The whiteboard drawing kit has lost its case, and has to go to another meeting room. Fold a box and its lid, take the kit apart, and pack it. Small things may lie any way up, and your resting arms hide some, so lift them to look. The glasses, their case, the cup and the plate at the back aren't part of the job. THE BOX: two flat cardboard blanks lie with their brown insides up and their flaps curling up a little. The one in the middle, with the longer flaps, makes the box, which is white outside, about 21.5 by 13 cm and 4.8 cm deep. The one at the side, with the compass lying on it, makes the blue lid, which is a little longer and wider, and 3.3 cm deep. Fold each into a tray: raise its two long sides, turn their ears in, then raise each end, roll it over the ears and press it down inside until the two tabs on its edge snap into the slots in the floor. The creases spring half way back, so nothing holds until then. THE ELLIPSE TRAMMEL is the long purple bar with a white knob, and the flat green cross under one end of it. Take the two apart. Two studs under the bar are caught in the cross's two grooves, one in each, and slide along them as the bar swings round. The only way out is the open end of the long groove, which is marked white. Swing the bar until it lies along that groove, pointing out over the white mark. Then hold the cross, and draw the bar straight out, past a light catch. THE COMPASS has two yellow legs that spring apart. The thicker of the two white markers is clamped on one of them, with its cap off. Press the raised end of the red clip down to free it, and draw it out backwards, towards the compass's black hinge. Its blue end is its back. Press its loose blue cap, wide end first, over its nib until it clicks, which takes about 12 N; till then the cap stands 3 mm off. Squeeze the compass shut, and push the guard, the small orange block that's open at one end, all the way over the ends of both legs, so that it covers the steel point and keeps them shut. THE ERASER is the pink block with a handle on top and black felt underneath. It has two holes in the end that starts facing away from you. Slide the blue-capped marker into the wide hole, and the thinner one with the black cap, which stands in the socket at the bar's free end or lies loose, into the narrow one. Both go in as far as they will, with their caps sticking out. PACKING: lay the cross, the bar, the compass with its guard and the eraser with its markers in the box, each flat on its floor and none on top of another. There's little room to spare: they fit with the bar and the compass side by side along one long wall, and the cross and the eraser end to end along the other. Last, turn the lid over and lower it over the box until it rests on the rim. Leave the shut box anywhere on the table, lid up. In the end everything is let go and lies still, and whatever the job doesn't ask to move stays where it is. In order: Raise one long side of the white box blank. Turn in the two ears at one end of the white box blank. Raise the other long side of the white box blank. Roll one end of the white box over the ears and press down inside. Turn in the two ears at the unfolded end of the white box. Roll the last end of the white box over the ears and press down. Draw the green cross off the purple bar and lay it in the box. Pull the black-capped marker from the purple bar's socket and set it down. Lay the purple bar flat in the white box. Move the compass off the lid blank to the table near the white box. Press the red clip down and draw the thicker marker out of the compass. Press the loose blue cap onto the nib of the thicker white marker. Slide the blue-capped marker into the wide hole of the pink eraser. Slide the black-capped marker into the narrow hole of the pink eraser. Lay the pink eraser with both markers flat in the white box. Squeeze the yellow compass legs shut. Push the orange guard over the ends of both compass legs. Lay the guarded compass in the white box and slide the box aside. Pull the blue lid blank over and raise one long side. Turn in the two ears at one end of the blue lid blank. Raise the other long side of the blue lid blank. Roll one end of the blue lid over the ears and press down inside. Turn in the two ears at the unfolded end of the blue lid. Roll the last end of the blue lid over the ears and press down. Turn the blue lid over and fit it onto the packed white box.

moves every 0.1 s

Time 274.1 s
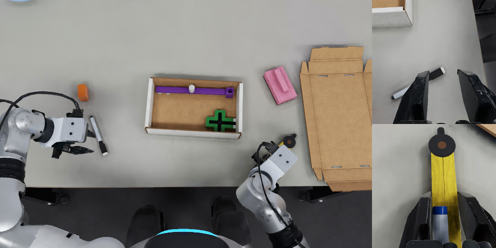C573 R554731299543571555573508432026e559706237 L447711305561579496492501400030e424664262

R498503497
R498503497
R498502498
R498500498499500501540
R499499499499500501540
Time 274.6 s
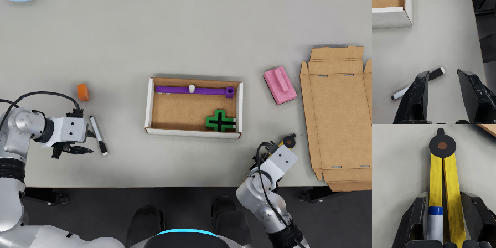C573 R554731299543572555573508432043e559706238 L447711305561579496492501400030e424664262

R499498499500500501540
R499499499500500501522
R498499499500500500508
R498499499
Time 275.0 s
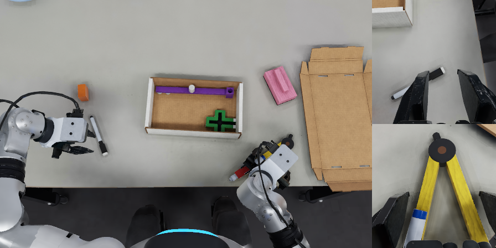C573 R554731299543572554573507432075e559706238 L447711305561579496492501400030e424664262

R498499499
R498500499
R497490499501497501500
R497480499501494501500
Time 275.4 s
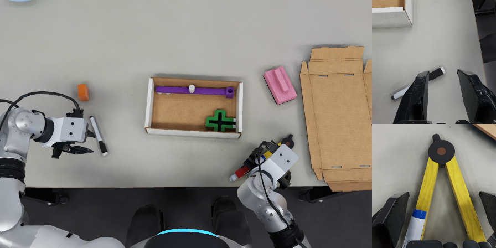C573 R554729299542572555574507433075e560705238 L447711305561579496492501400030e424664262

R496471501501487501500
R497467503500482500500e533476508
R497473503499479499500e542467511
R491485499497479502500e530472504
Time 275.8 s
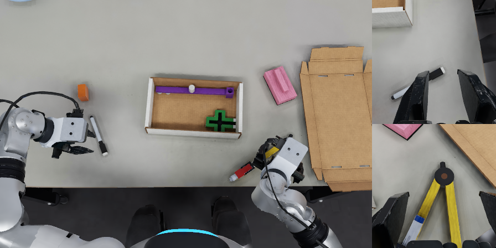C573 R555719301532571563587505451075e571696241 L447711305561579496492501400030e424664262

R485496498497478504460
R494493501499478499460
R493495502499478500473
R494495502499478500492
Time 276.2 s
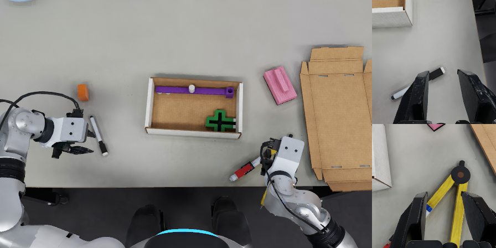C573 R552717301513572568597504476035e575690239 L447711305561579496492501400030e424664262

R495496502499478500500
R496497502500478499500
R496497502500479499500
R498497503501479498500e508481497
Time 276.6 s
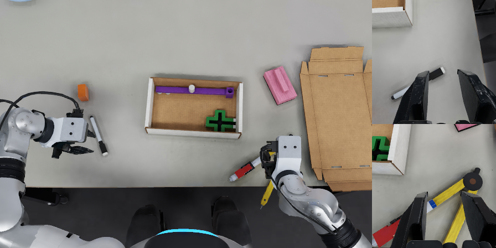C573 R549716301494573568600504505035e579684238 L447711305561579496492501400030e424664262

R499497503500479498500e507482498
R499497503500479497500
R500498502501487498500
R503498502502495499500
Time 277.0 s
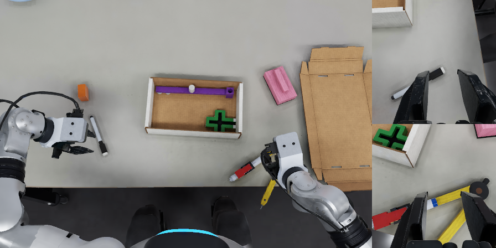C573 R548716301480574564596503526035e581679238 L447711305561579496492501400030e424664262

R503498502
R503498503
R503498503
R503498502
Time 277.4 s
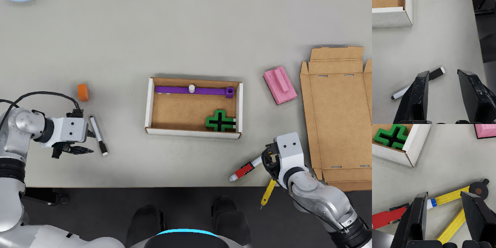C573 R549716301480574564596503527035e581679237 L447711305561579496492501400030e424664262

R502498502
R502498502
R502498502
R501498502
R501498502
R502499502
R502499501
R502499501
R502499502
R502498502
R502498502
R502498502
R502498502
R502498502
R502498502
R502498502
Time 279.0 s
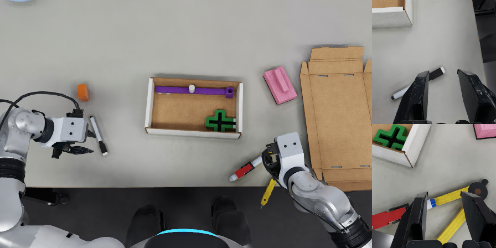C573 R549716301480574565596503527035e581679237 L447711305561579496492501400030e424664262

R502499502
hold
hold
hold
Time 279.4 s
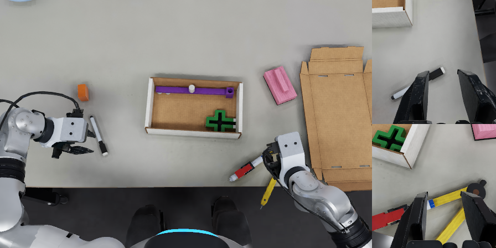C573 R549715302481573565596502526035e581679237 L447711305561579496492501400030e424664262

hold
R498499500500493499500
R497499501500485498500
R498499501500480497500
R499499501500478497500
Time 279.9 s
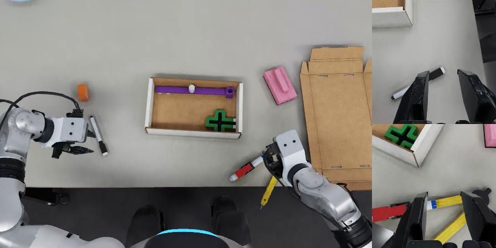C573 R548715302470573561590502543035e581677238 L447711305561579496492501400030e424664262

R498500500500478497500
R498500501501478497500
R498500500502478497500
R498500500502478497500
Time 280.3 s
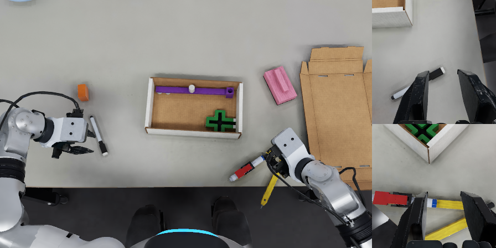C573 R547715302456574551575500566035e582673239 L447711305561579496492501400030e424664262

R498500499502477497500
R498500499502477497500
R499501498502478497500
R500501498502478497500
